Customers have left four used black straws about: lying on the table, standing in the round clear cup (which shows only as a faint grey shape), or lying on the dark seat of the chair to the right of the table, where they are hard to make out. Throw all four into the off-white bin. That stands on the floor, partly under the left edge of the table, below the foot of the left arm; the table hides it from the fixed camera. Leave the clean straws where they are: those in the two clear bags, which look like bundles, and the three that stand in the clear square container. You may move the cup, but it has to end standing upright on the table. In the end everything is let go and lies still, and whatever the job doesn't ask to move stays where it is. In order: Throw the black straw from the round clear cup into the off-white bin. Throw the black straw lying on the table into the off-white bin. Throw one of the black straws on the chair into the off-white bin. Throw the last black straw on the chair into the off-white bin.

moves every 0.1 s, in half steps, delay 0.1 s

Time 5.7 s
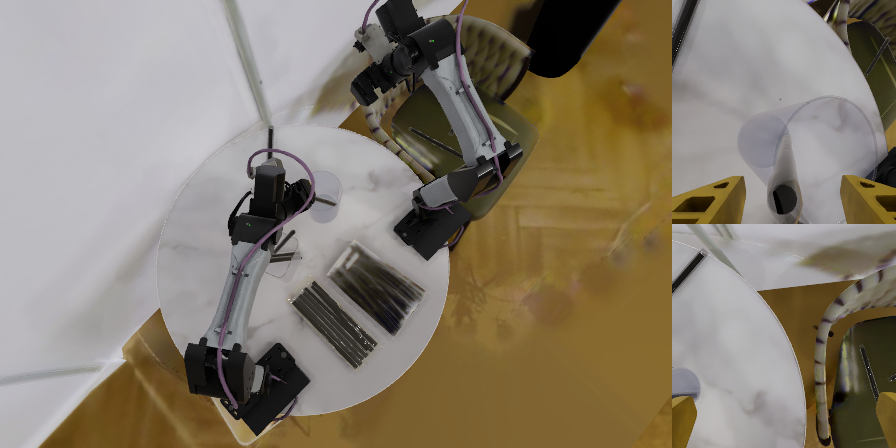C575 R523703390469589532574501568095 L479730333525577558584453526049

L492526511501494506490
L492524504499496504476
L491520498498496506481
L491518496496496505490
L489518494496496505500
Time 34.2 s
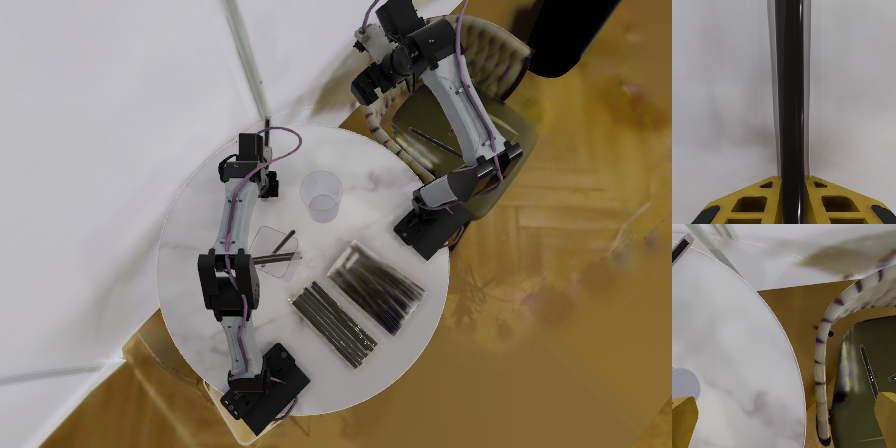C575 R524705390470590532575502566092 L452765346501597524600499500010

R550556537498518499494 L428486436487476483507
R547550537502516501494 L438468436493476482500
R544548538504516501494 L450456440496478482500
R543546539504516501494 L456458435496480482500
R543548539504514501494 L456466432496480482500
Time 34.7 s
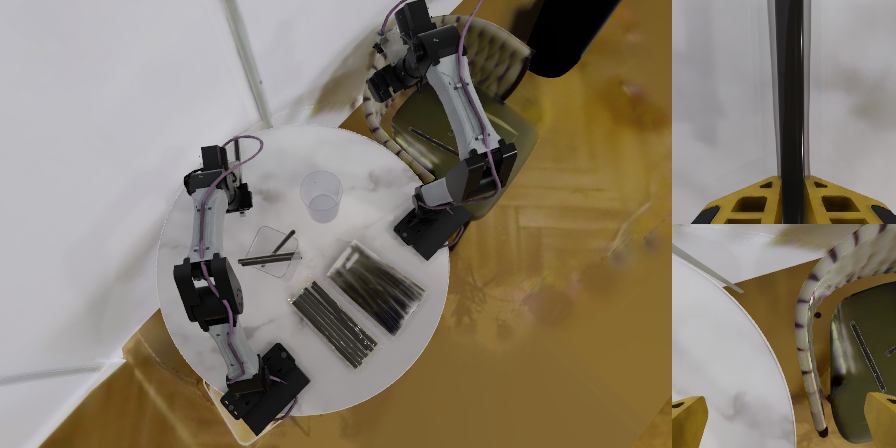C575 R535717397478592531584502554081 L436766334507599516598491516010

R546550542504516501494 L458474426493478482500
R546552542503516502494 L459474425495480484500
R545554543503514502494 L463472425495480486500
R543556542502514501494 L463472425495482486500
R542560544502514501494 L464472424497482488500
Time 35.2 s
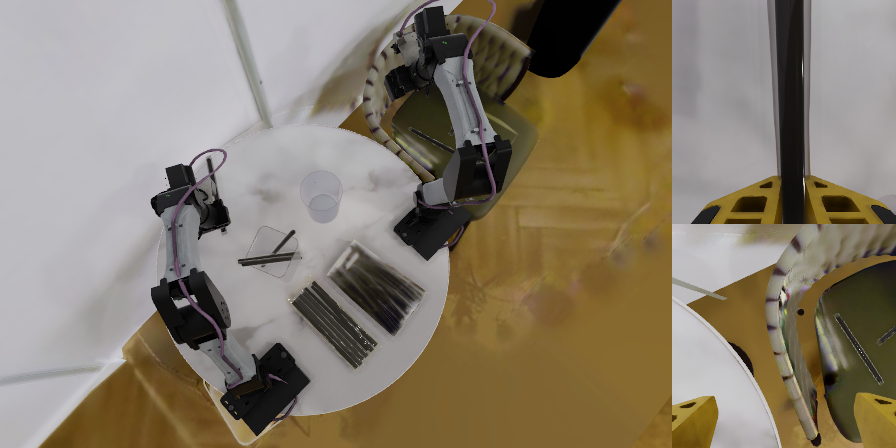C575 R546728403483593534591502541070 L425763321513598512594484532010

R543560542502514501494 L464476424497482488500
R546560542502516501494 L467478421498484489500
R548560543502516501494 L468478422500484490500
R548560543502516501494 L469478420500486490500
R548562543502516501500 L471478421500486493500
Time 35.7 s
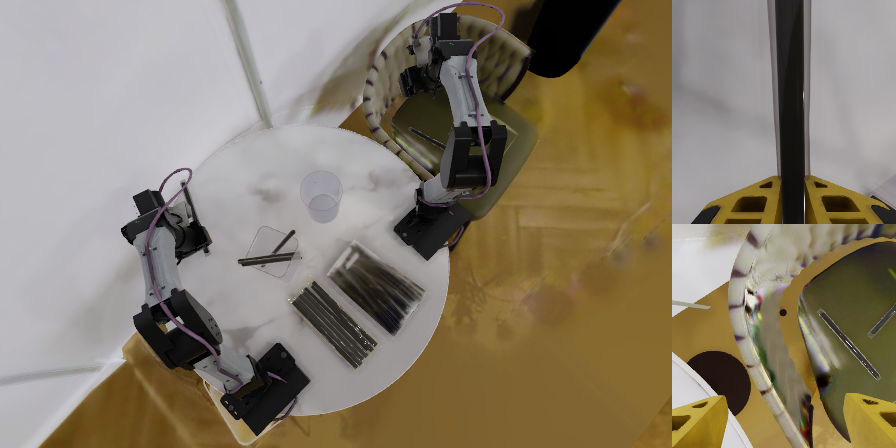C575 R556740410488593534596502529060 L415761306516598512587480546010

R548562543503516500500 L471482421500486493500
R549562541503516500500 L474486421500486493500
R550562540503518500500 L475488419500486493500
R553562539501518498500 L476490418502486494500
R555564540501520498500 L478492419501486496500
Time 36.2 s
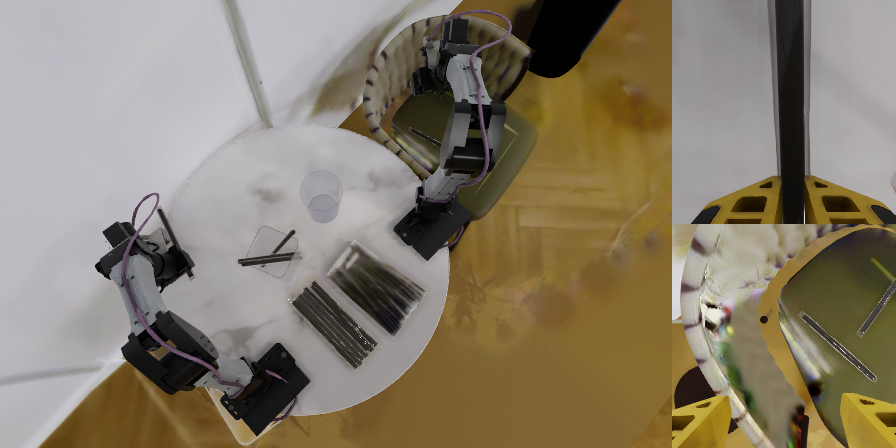C575 R566752417492593535598502518058 L406760290517598513579478557010

R555564540501520498500 L479494420501488496500
R557566537501522498500 L479496420501488496500
R557564534501522498500 L481500419499488494500
R557564534501524498500 L485504416498488496500
R557566534501524498500 L486506418498490496500
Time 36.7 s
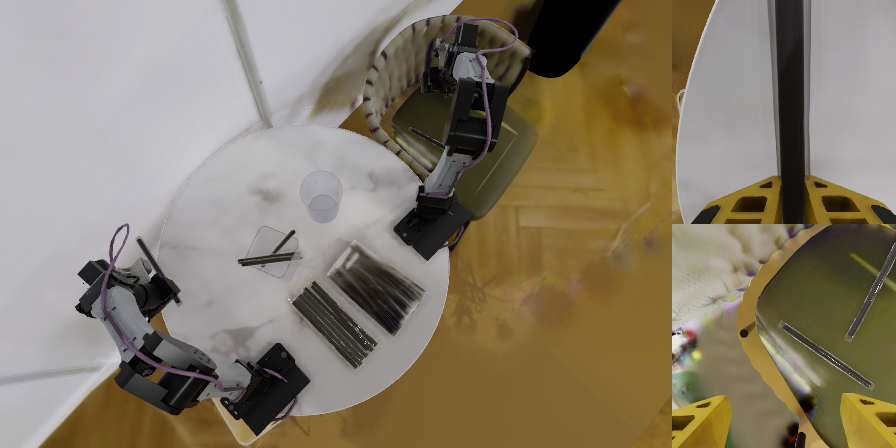C575 R575763424495593535600503507058 L400761275517597514571478567010

R558566536502524497500 L488510419498492496500
R561562538502524497500 L486512418497492498500
R562558541505524496500 L486518418497492498500
R563552546505524496500 L489522417495492496500
R563552549506524495500 L489524420495494496500
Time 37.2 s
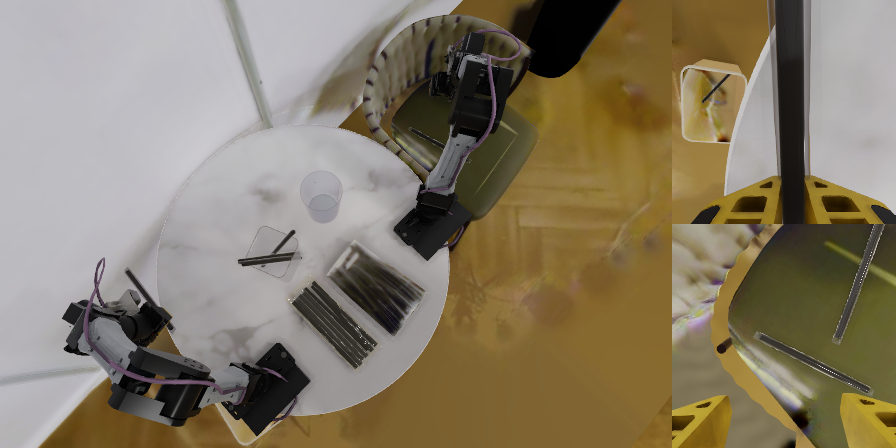C575 R586778429500594534600503492058 L395765256520597514561476576010

R563552549506524495500 L491530421495494496500
R564554545506524495500 L497538420495496494500
R565556540506524495500 L499548420494496491500
R565558540506524495500 L505554422493498490500
R565558540506524495500 L509556424493498490500
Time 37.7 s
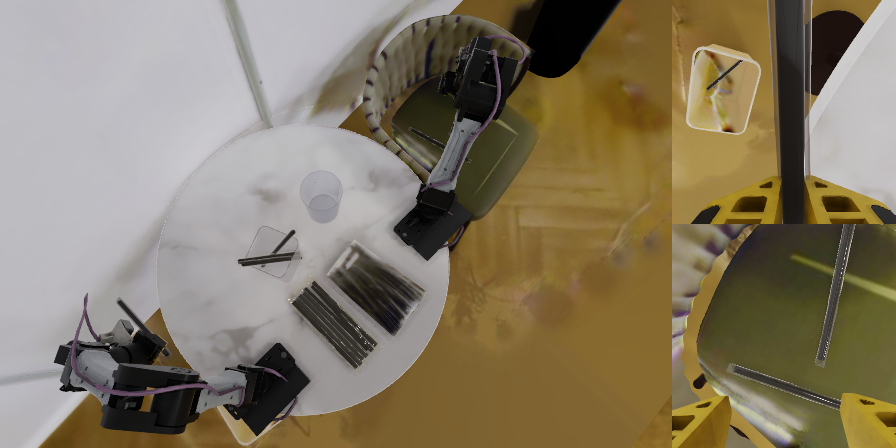C575 R596790436506593535598502479058 L392771240521597514553477581010

R565560540506524495500 L512558430493500490500
R564560538506526495500 L514560431494500488500
R565560536508526496500 L519564434494500488500
R564562535508526496500 L523568435494502488500
R548542526506520495500 L527570440494502488500
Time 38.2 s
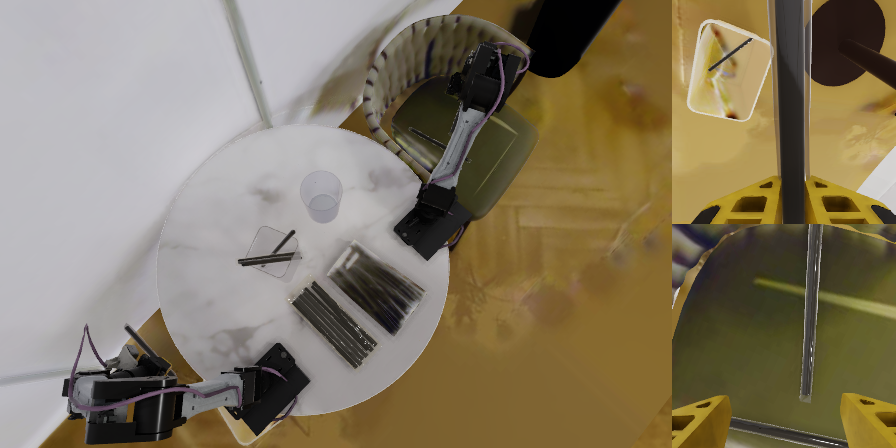C575 R607802443512592537594501466058 L393782226526596512548476585010

R529524514504512495500 L529570444494502488500
R515508506502508497500 L532572447493504490500
R512502507502506497500 L535574449491504488500
R512504504 L537576450491504488500
R510504503 L530558463494504491500
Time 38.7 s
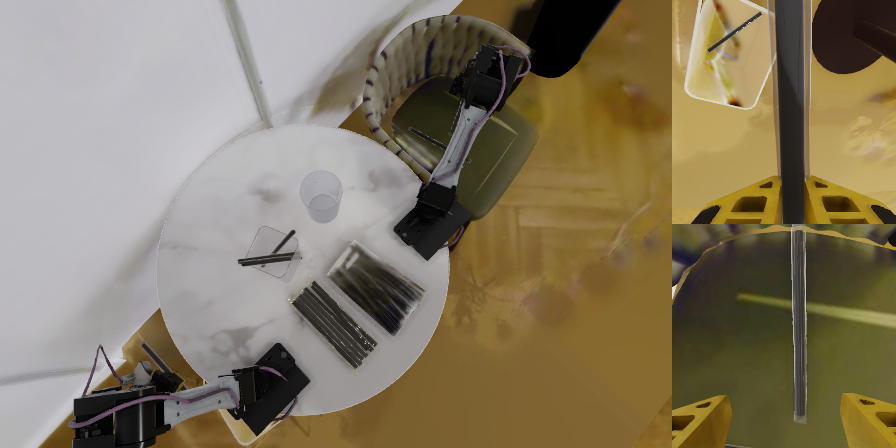C575 R610806445515591538592501461058 L398796216532594509544476587010

R509506502 L535558463493504492500
R506508499 L537562463493504492500
R504508495 L545572459491504488500
R501504496 L542560467493504490500
L541558468493504490500
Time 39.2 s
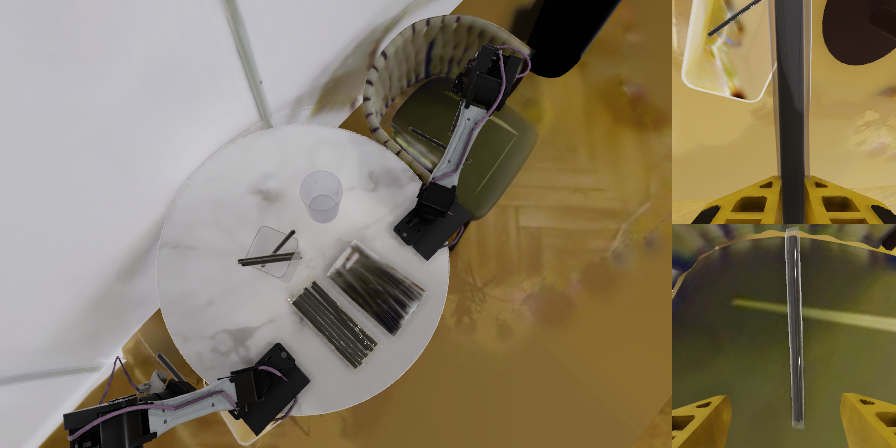C575 R611806446517591538591500459057 L403809209536593506543478588010

L541560468492504491500
L549572464492504491500
L547556470493504490500
L547556470492504491500
L544558468490506493500
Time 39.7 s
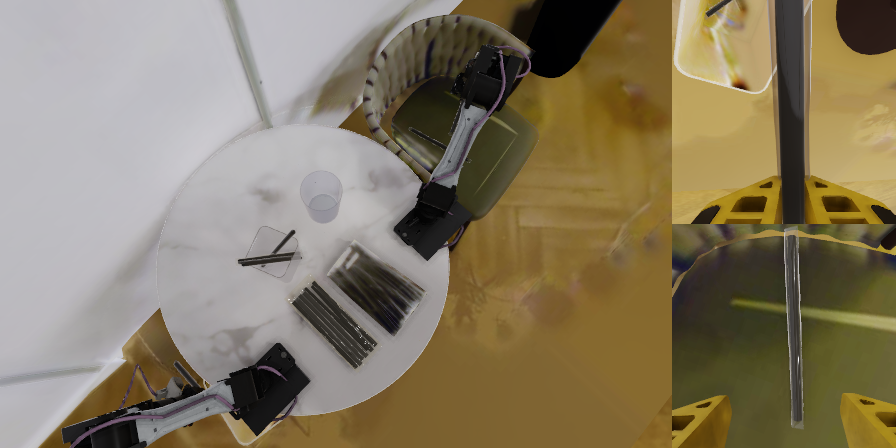C575 R612806445517591538591500459057 L410821203539592502542480589010

L552570466489504492500
L551556475492504491500
L549554474490504493500
L547558470489506494500
L555568466488504493500
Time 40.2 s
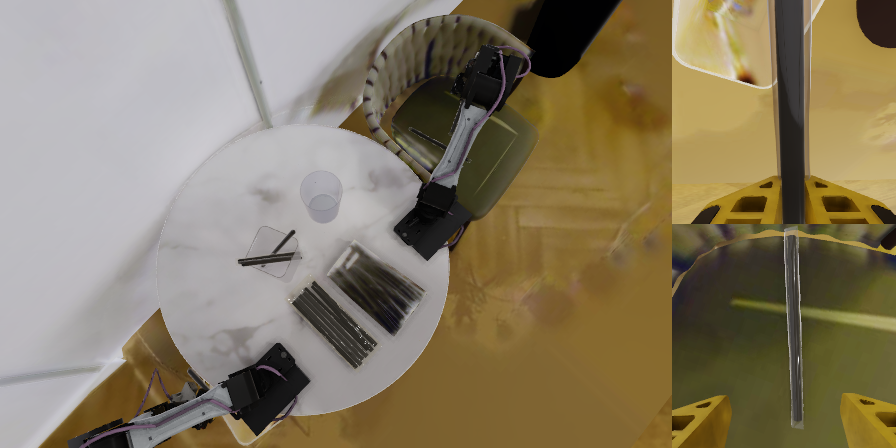C575 R612806445517591538591500459057 L417832197541591497541484590010

L549554474490504493500
L543552472488506493500
L538556469486506495500
L545562469485506494500
L552556474486504492500
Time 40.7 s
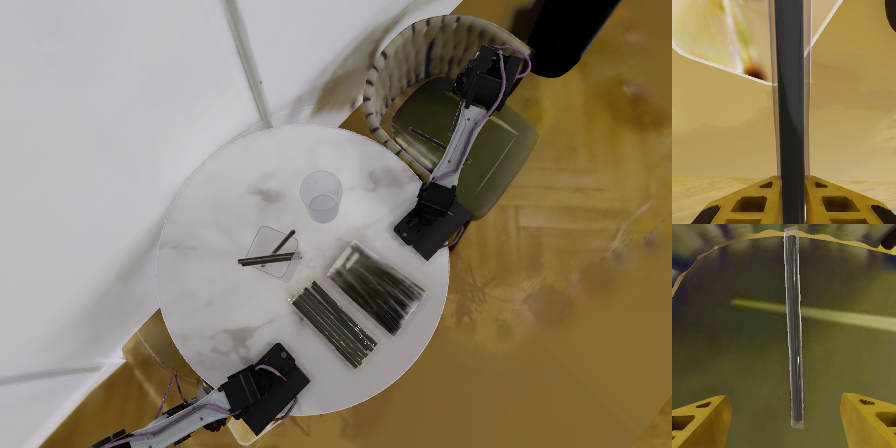C575 R612806445517591538591500459057 L423843193542591492541489590010

L548542478488506493500
L532524484491506496500
L526520485491506496500
L524518488492504494500
L530520493493504492500
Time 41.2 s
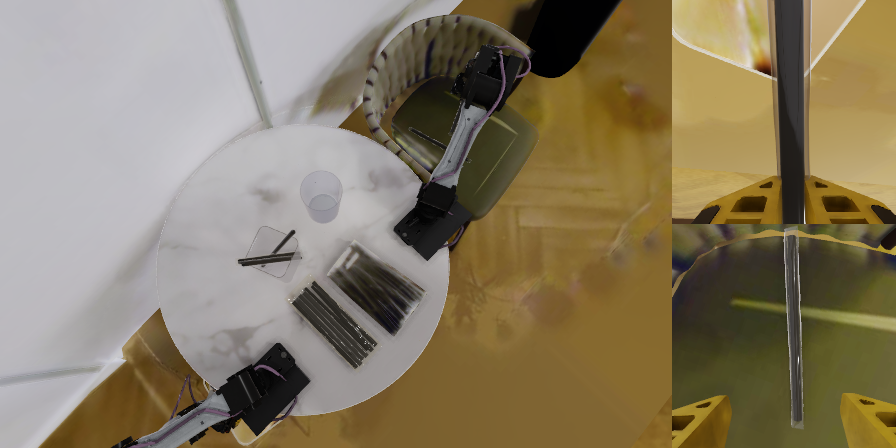C575 R612806445517591538591500459057 L428853188541590484542497591010

L535516496496502492500
L534514498496502492500
L530512497496502492500
L530512497496502492500
L530512500497502490500
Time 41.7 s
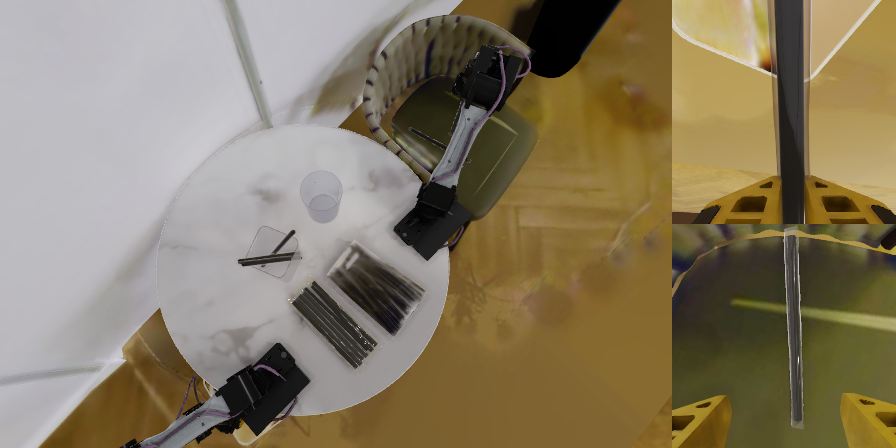C575 R612806445517591538591500459057 L430857186541589481542500591010

L529508501499502492500
L526504505499502492500
L524498505500502490500
L524498508502502491500
L526498509502502491500
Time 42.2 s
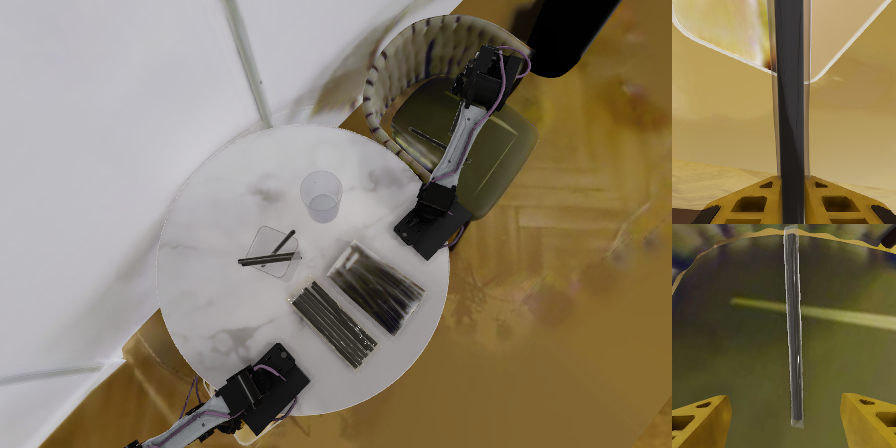C575 R611806445517591537591500459057 L431858185540589479542502591010

L526498509503502490500
L524498511502502491500
L518496509503502492500
L515496506502500494500
L509496504
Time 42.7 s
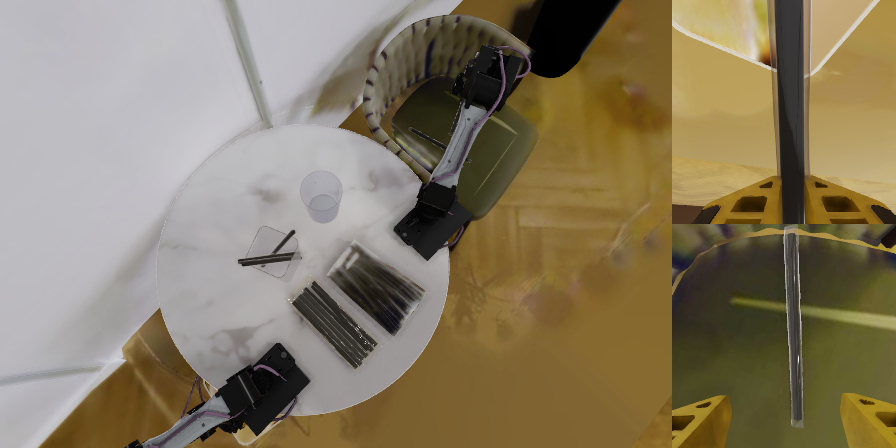C575 R611806445517591537591500459057 L433858185543588479543501590010

L506498505
L505498504
hold
hold
hold
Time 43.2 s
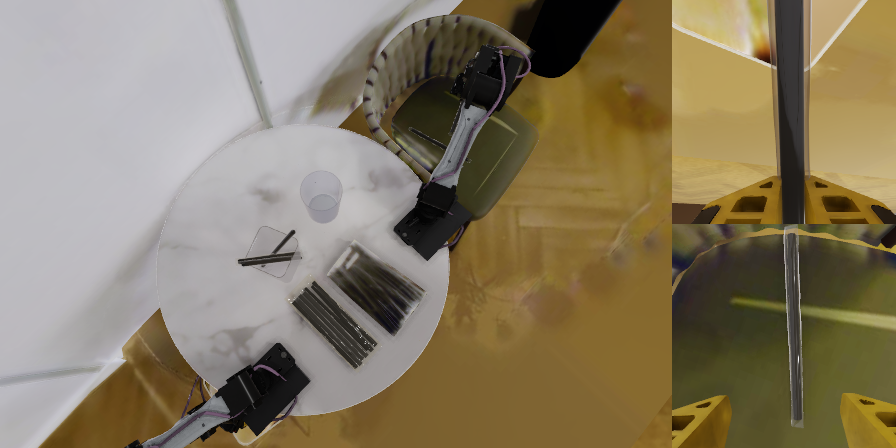C575 R611806445517591537591500459057 L434858186544587480543499590010

hold
hold
R506524499 L498500499500500500540
R508546499 L498500499500500500540
R512568497 L498500499500500500525
R512588497
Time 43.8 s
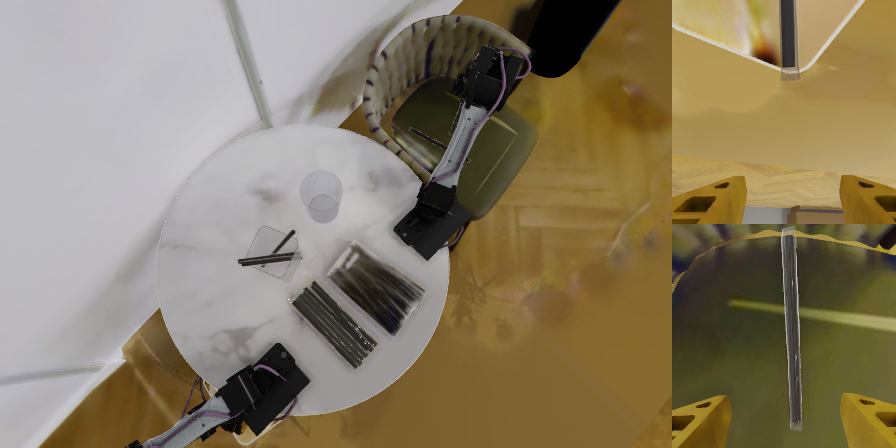C575 R612808445517591538591500458057 L434858186545587480543499590049

R512590501500496500500
R514580511504496498500
R515570521507496498500
R513568522508496496500
R509572519507496498500
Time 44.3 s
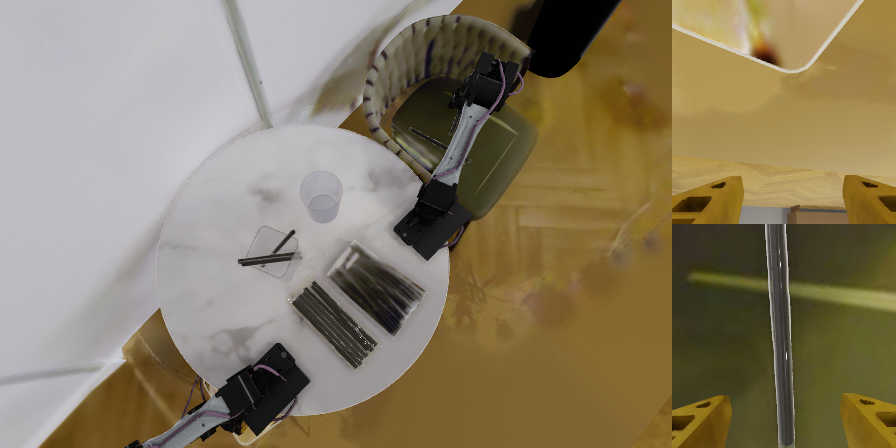C575 R614825442516592535591500458057 L434858186545587480543499590052

R505576514507496498500
R503572512504496498500
R503564512504496498500
R505548514504498498489
R505538514507498498489
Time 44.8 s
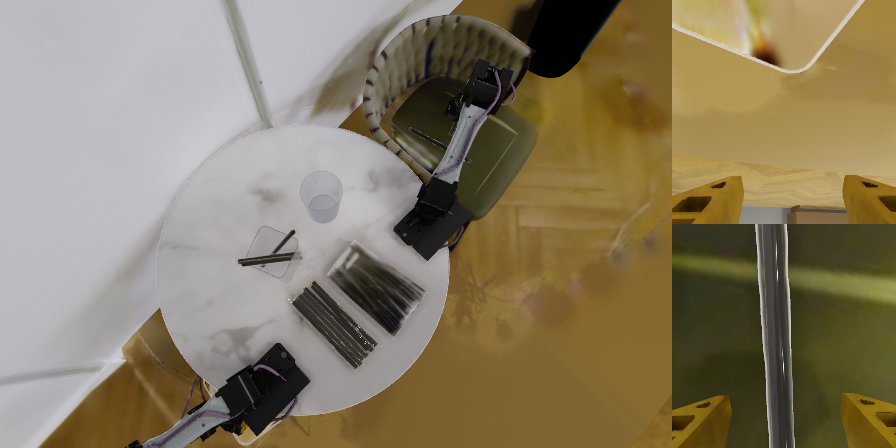C575 R614838442516592535591500459055 L434858186545587480543499590052

R503528512504498498486
R503522510504498498492
R501518508503498500477
R501516506503498500481
R499516504503498500490
